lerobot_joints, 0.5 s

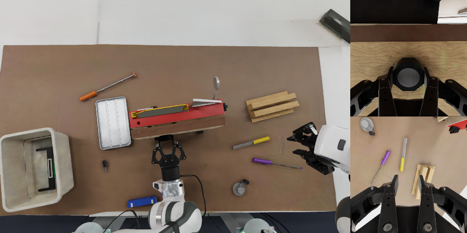R joints 15 -27 -9 -125 -2 105 -104, 438 -357 334, 8 3 -100, 91 39 9, 39. L joints -37 21 -31 -136 114 88 27, 463 34 130, 99 13 1, -13 99 0, 51. Camera 451 16 885, 13 -3 -99, -1 -100 3
{"right_j1.pos": 15.1, "right_j2.pos": -27.1, "right_j3.pos": -8.8, "right_j4.pos": -125.3, "right_j5.pos": -2.3, "right_j6.pos": 104.7, "right_j7.pos": -103.9, "right_grip.pos": 44, "left_j1.pos": -36.7, "left_j2.pos": 21.1, "left_j3.pos": -30.5, "left_j4.pos": -136.0, "left_j5.pos": 113.9, "left_j6.pos": 88.5, "left_j7.pos": 26.9, "left_grip.pos": 58}

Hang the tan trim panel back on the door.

{"right_j1.pos": 15.1, "right_j2.pos": -27.1, "right_j3.pos": -8.8, "right_j4.pos": -125.3, "right_j5.pos": -2.3, "right_j6.pos": 104.7, "right_j7.pos": -103.9, "right_grip.pos": 45, "left_j1.pos": -36.1, "left_j2.pos": 21.7, "left_j3.pos": -29.6, "left_j4.pos": -134.8, "left_j5.pos": 115.1, "left_j6.pos": 89.4, "left_j7.pos": 28.1, "left_grip.pos": 13}
